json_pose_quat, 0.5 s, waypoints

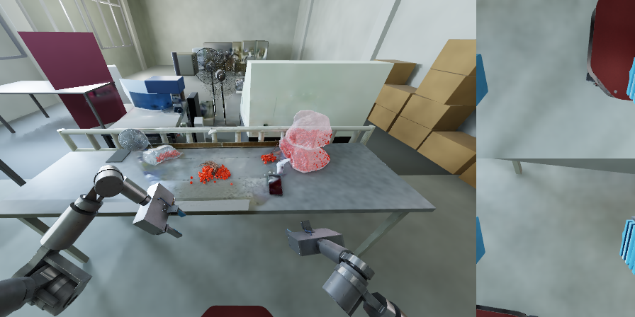R 393 -237 108, 67 9 -74, 14 -99 0, 74. L 392 220 155, 5 -44 -90, -100 -9 -1, 74. Base. Camera 55 -1 727, 80 0 -61, 1 -100 0
{"right": {"position": [0.393, -0.237, 0.108], "rotation": [0.023, -0.931, -0.065, -0.359], "gripper": 0.074}, "left": {"position": [0.392, 0.220, 0.155], "rotation": [0.150, 0.719, -0.657, 0.173], "gripper": 0.074}, "base": [0.000, 0.000, 0.000]}

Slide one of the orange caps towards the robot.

{"right": {"rotation": [0.024, -0.930, -0.065, -0.360]}, "left": {"position": [0.392, 0.220, 0.156]}, "base": [0.025, 0.001, 0.000]}
